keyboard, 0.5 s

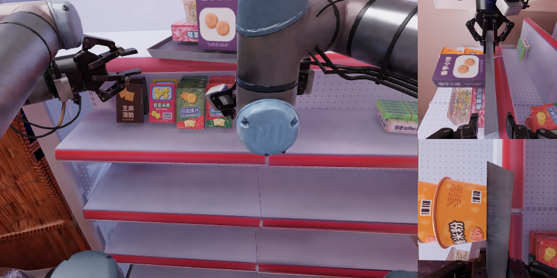R 86 176 592, 7 0 100, 0 100 0, 23. L -175 176 594, 85 0 52, 0 100 0, 39. Camera 790, -3 55 84, 100 5 0

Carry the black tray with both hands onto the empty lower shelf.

R> d14 s8 q2 x23 L> d8 w2 e1 x1
